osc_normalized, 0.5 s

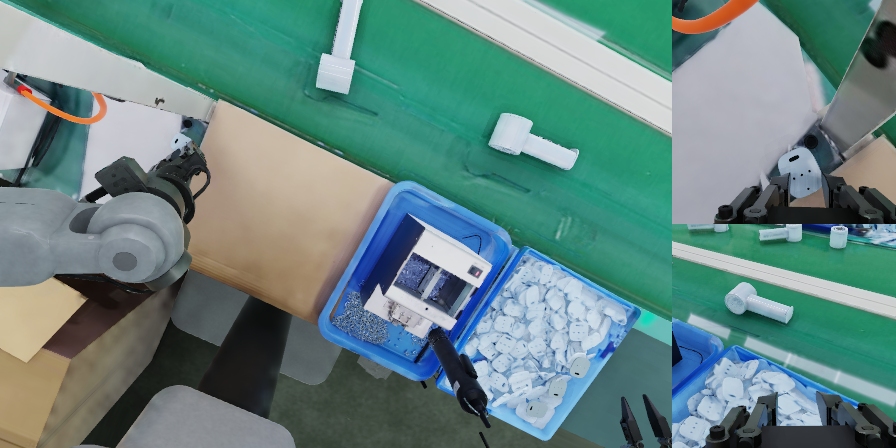R 296 -558 192, 70 43 -58, 52 -85 -1, 34. L 337 251 56, 26 29 -92, 82 -57 6, 28. Camera 436 30 760, -15 -9 -98, 43 -90 1

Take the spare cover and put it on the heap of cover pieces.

[0.005, 0.001, 0.006, 0.000, -0.008, 0.005, 0.29, 0.001, -0.074, 0.116, 0.110, -0.272, -0.467, 0.46]
